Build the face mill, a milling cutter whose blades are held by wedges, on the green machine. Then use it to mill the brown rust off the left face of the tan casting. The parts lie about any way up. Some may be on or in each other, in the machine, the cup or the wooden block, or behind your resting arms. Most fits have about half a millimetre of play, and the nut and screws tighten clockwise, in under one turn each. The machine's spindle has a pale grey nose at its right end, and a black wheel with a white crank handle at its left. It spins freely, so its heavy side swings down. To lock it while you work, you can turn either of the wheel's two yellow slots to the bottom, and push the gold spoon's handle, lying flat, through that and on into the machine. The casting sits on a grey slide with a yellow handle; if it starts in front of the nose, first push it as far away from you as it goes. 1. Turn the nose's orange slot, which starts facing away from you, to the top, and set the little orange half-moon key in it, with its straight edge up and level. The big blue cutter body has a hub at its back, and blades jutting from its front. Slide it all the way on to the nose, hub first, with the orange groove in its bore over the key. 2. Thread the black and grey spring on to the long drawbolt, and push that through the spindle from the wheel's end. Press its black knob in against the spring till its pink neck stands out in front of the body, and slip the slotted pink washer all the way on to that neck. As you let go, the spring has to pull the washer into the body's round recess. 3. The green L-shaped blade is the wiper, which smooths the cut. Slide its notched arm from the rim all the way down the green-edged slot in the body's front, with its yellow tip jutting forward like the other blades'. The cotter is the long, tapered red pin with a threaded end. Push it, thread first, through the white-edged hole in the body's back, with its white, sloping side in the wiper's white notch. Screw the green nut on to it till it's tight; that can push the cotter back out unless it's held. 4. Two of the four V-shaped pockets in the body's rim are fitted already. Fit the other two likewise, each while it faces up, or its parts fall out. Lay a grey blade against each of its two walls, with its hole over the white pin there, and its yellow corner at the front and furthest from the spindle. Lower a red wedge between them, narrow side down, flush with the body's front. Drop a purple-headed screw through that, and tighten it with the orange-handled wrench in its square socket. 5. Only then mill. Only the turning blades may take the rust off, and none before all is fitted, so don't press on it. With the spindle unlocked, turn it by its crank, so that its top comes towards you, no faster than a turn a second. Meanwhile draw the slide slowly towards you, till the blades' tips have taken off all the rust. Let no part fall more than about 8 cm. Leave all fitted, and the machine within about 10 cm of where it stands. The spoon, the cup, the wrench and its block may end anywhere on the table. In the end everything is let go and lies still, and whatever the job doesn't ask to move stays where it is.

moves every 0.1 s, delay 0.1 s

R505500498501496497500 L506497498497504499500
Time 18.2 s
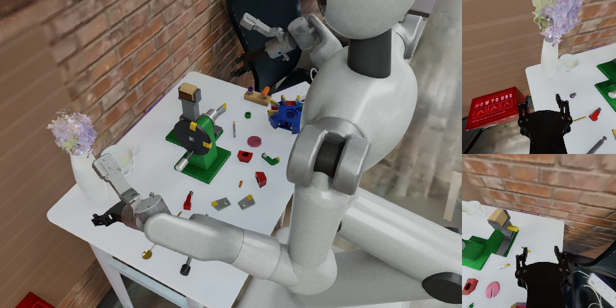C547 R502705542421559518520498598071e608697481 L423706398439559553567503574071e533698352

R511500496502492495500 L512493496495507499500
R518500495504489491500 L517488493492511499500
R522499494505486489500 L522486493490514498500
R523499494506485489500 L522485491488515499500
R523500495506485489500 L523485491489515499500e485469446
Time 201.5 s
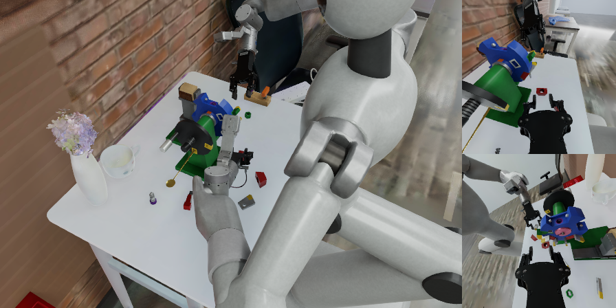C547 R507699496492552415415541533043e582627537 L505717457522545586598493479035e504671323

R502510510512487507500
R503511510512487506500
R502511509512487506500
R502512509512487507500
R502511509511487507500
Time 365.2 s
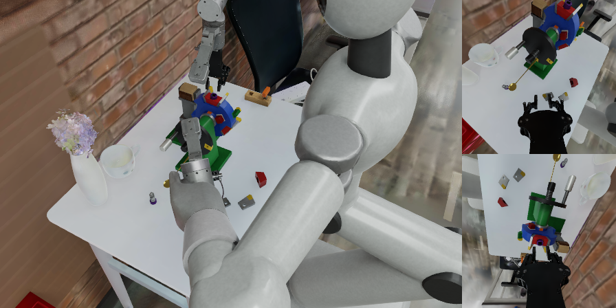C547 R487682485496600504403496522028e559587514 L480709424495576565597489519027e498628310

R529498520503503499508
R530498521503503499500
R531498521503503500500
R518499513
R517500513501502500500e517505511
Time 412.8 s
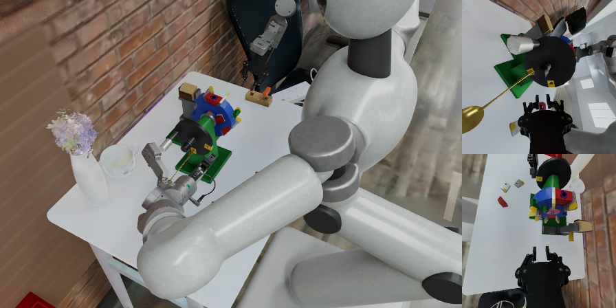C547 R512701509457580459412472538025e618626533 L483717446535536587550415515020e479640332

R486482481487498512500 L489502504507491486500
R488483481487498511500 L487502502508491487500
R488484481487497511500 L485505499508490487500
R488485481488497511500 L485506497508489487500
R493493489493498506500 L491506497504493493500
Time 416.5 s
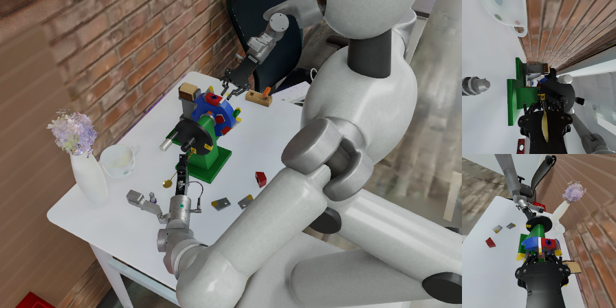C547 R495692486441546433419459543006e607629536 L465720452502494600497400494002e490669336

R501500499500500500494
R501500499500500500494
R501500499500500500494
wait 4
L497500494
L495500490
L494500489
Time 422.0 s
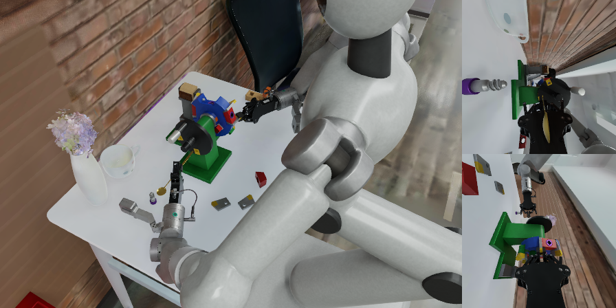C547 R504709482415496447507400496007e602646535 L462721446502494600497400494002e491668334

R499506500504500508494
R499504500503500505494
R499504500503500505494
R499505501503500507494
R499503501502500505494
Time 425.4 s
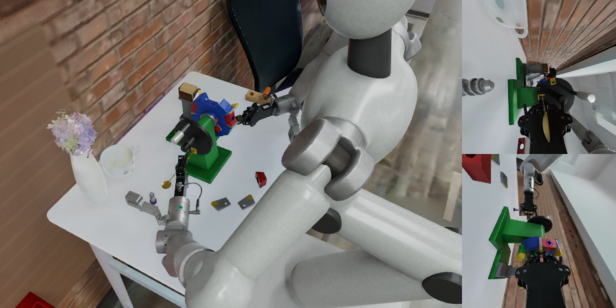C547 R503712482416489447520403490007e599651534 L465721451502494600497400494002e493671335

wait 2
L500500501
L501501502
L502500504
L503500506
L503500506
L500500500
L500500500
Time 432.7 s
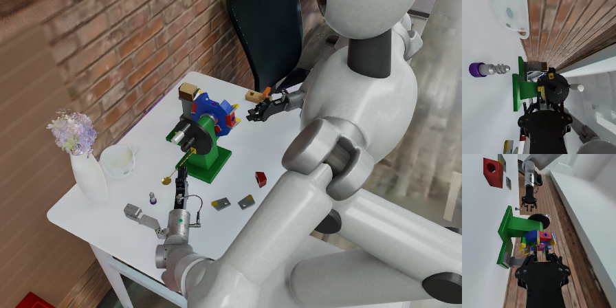C547 R513712488416488447520403490020e607650533 L465721441502494600497400494014e494668329

R501502500
hold
hold
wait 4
L503500500500502504514
L505501500499505508514
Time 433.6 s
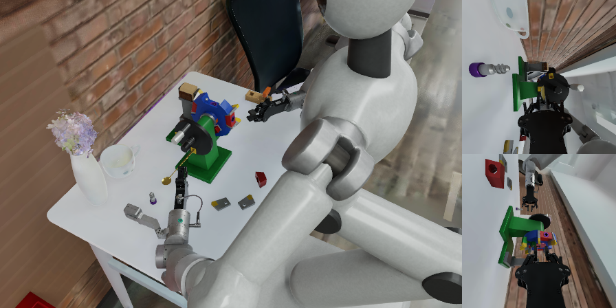C547 R513713488416489447519402490020e607650533 L466721441503494600498400494017e494668330

L505501500499508513529
L504501500498509515522
L504501500498509516520
L504501500499510516510
L504502500498510516506
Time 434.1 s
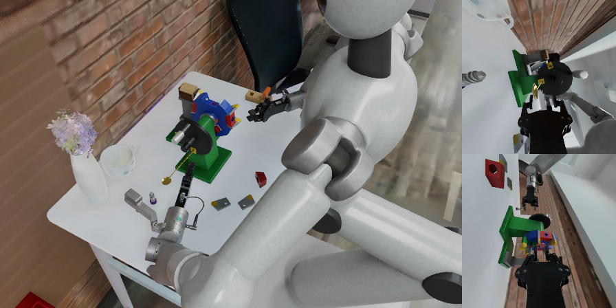C547 R513713488416489447519402490020e607650533 L471721441520499598521402495052e491666331

L504501501498510516500
L505500500499510516500
L504501500499509516500
L504501501499509516500
L506500501499510516500
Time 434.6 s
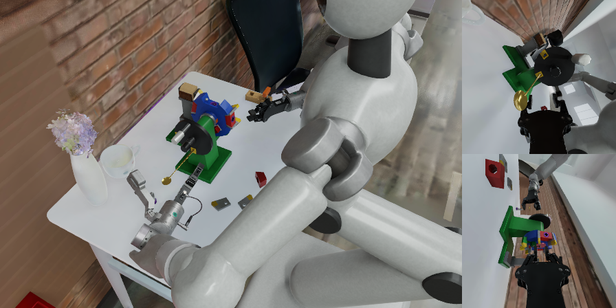C547 R513713488416489447519402490020e607650533 L475723441538512592549414491055e487663334

L507498502500511516500
L507497501501511516500
L506497502501510516500
L507498502501510516500
L505498501501510516500
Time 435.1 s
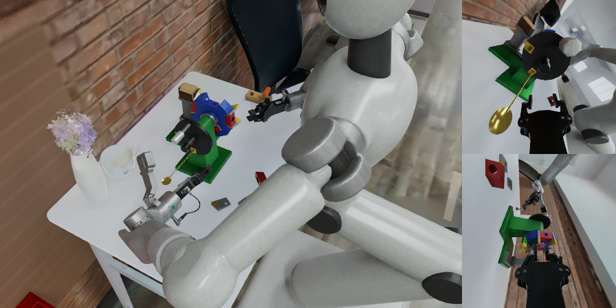C547 R513713488416489447519402490020e607650533 L479723442549524584568429480055e485660335

L505498501501510516500
L504497501502510516500
L504497501503510516500
L504497501503510516500
L504497501503510515500
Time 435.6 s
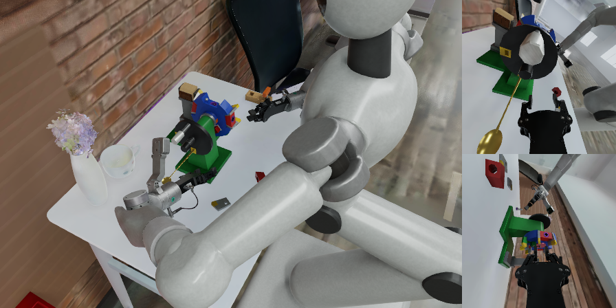C547 R513713488416489447519402490020e607650533 L482723442555538574581455463055e482656336

L504497501503510515500
L503497501504510516500
L503496501504511516500
L502497501504511515500e494489502
L502496502505510515500
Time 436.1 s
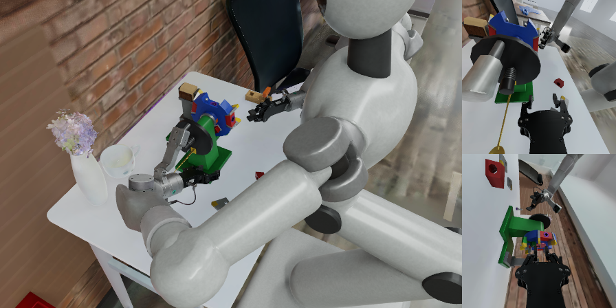C547 R513713488416489447519402490020e607650533 L484722442556548567582478447055e481653336

L503497501505510516500
L503496501506511515500
L503496501506511514500
L503496501506510515500
L504496501506510515500
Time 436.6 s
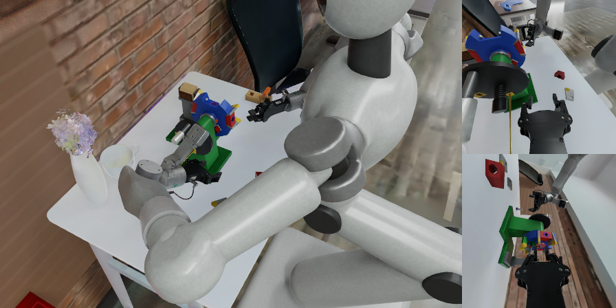C547 R513713488416489447519402490020e607650533 L485721442554557562572506431055e479649336

L504496501506511514500
L504496501506511514500
L505496501507511514500
L506496500507511513500
L506496500507511513500
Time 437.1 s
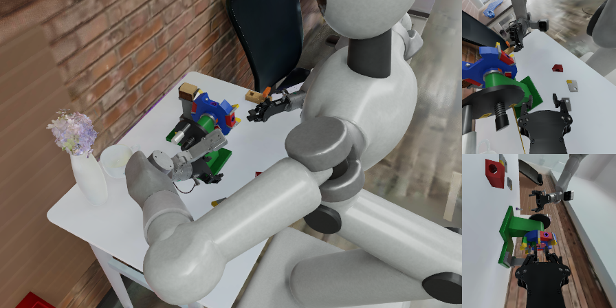C547 R513713488416489447519402490020e607650533 L488719442550564559552532421055e479647335

L505496501507512513500
L506496501507511512500
L505496501507510511500
L504497500505507508500
L503496501505507508500
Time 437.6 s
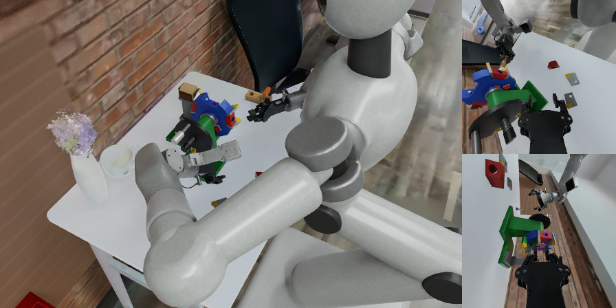C547 R513713488416489447519402490020e607650533 L491718442547568557528550418055e479646334

L504496502506509509500e499494499
L504496502505507508500
L502498500502504504500
hold
hold
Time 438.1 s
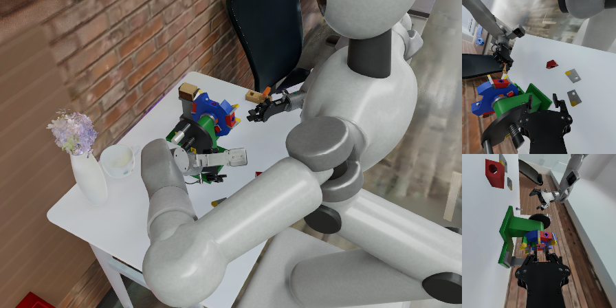C547 R513713488416489447519402490020e607650533 L493717442545568557514558420055e479644333

hold
hold
L501500500503505505500
L504499500507510511500
L509496501509512511500
L511495501508513510500
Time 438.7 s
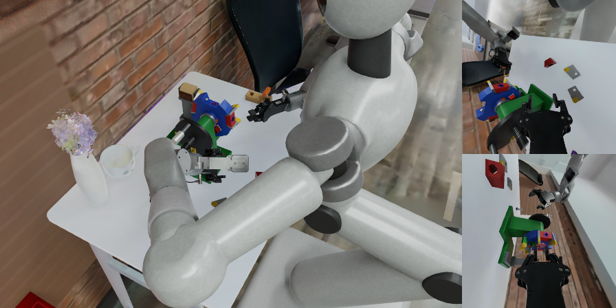C547 R513713488416489447519402490020e607650533 L494717442543569557497565424055e480644333

L510496501508513511500
L510496501509513511500
L510497499508514510500
L510498499507514509500
L510498500507514509500
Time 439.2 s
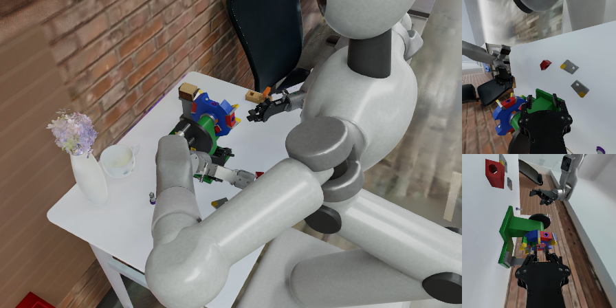C547 R513713488416489447519402490020e607650533 L498716441544570556465571438055e480645332

L512498500508515509500
L512498499508515509500
L512499498507515509500
L511499498506515509500
L511500499506515508500
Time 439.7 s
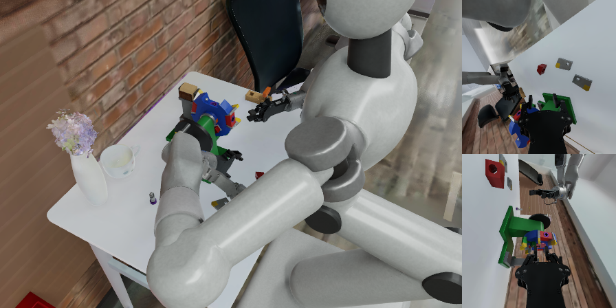C547 R513713488416489447519402490020e607650533 L502717440546571553441569458055e481646332

L511500498506516508500
L512501497505516508500e495495506
L512501497505517508500e493492508
L511503496505517508500
L510503496504517508500
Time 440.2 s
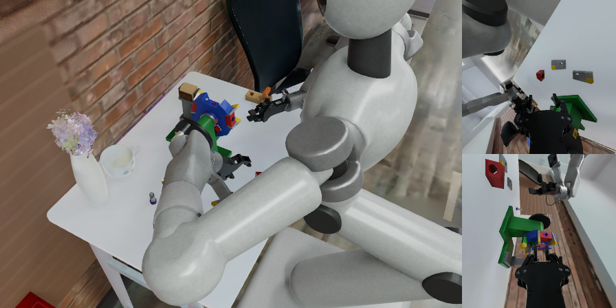C547 R513713488416489447519402490020e607650533 L506718438549574546422561485055e479645335

L511504495503517508500
L510503496503517508500
L509504495503517508500e491488512
L508504496502517508500e490486514
L506504495501517509500
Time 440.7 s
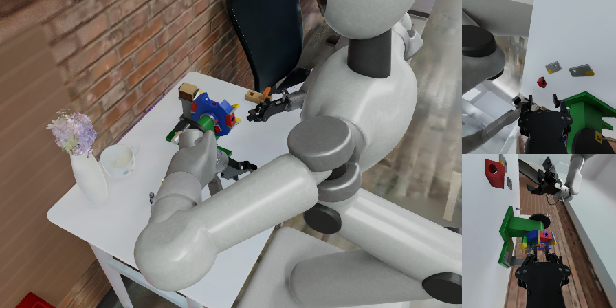C547 R513713488416489447519402490020e607650533 L510722435549580534413546516055e475642340

L506504496502517509500
L506504496502517509500
L505505495500516510500
L505505495500516510500
L504505495500516510500e492483521
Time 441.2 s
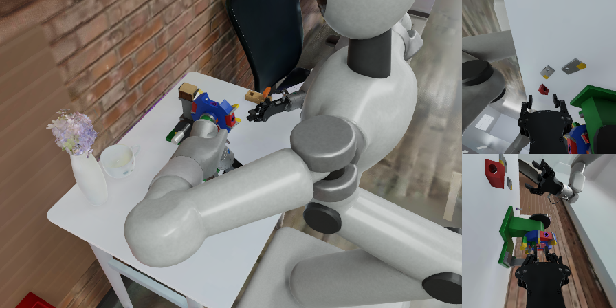C547 R513713488416489447519402490020e607650533 L511725433542588522415530542055e472637348

L503506496499516510500e492481523
L499506496499517512500
L500506495499516512500
L500506495498515511500
L500506495497515511500
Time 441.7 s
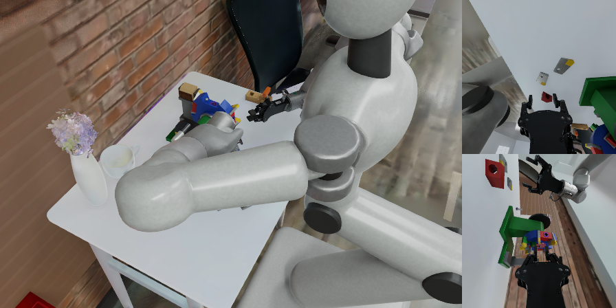C547 R513713488416489447519402490020e607650533 L511728431527596510425514565055e469630359

L499506495497516512500e498478532
L500506495498515511500e499475533
L499503497499509507500
L500503497499508506500
L499504497499510508500
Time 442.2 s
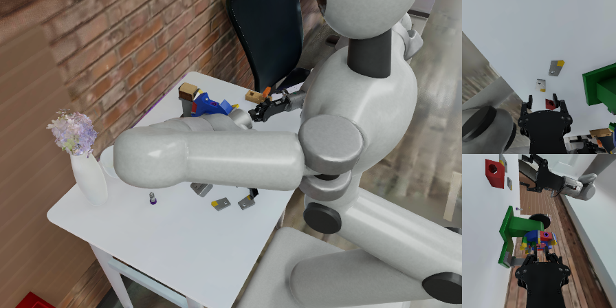C547 R513713488416489447519402490020e607650533 L509731429511599503438505578055e469622372

L501504496498510507500e504483527
L500504496498510507500e505481528
L497504497499510508500
L500502497499506504500
L502501498e502496506
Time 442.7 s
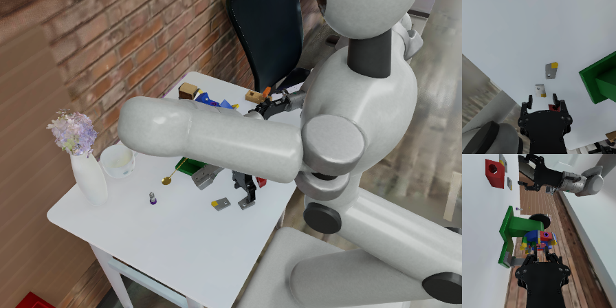C547 R513713488416489447519402490020e607650533 L508733428500600500450500586055e470618381

hold
hold
hold
hold
L502508500
L503515500
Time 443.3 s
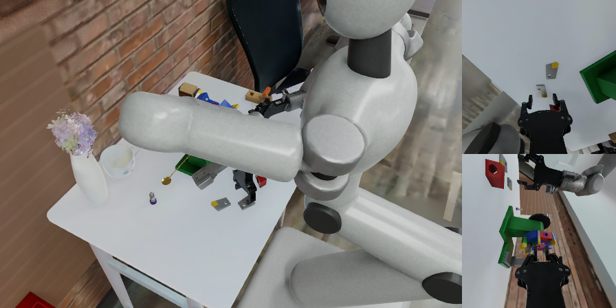C547 R513713488416489447519402490020e607650533 L509734428500600500451500587055e471618383

L502517500
L500510501e501502508
L499509501e502500507
L496509502
L498509501
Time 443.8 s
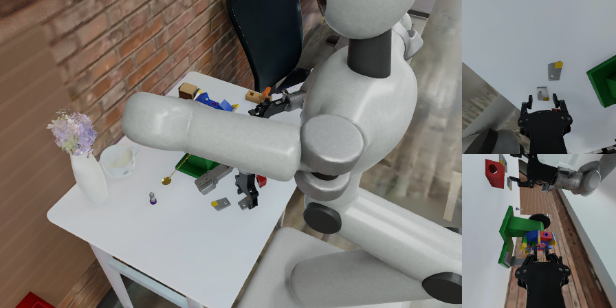C547 R513713488416489447519402490020e607650533 L510739427500600500451500587055e471621386

L498508501
L498507501
L498507501
L498507501
L498506501
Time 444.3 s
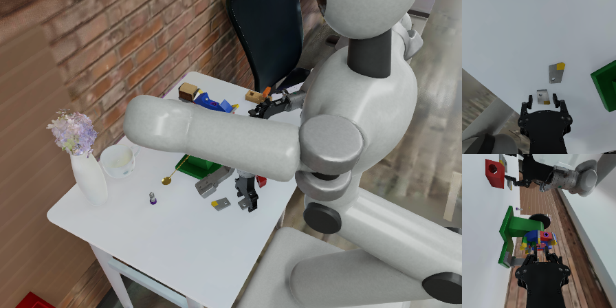C547 R513713488416489447519402490020e607650533 L510743427500600500451500587055e471623387

L498504501501500500460
L498502501501500500460
L498501500500500500460
L498500500500500500468
L498500500500500500468
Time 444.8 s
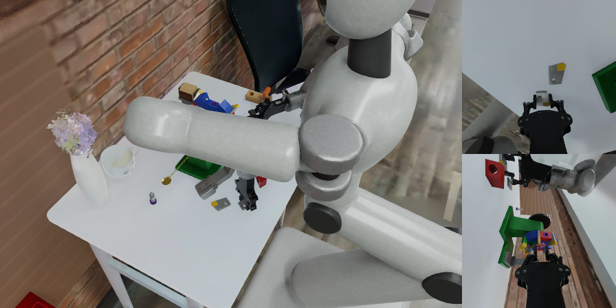C547 R513713488416489447519402490020e607650533 L510744428500600500452500588032e471624387

L498501500500500501468
hold
hold
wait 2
L499494501
L498488501
